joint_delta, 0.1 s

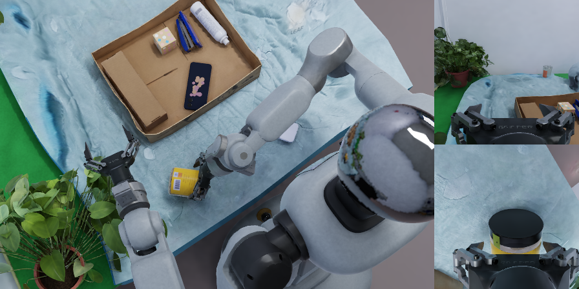R joints -5 84 -73 102 -64 27 -56, 296 208 38, 16 42 -89, -73 66 18, 102. L joints 109 -44 -57 -129 -54 19 -6, 485 341 276, 96 -14 -25, -14 -99 1, 102. Camera 7 307 1443, 24 -16 -96, -56 -83 0

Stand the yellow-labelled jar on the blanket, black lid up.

R487503504491489505502500
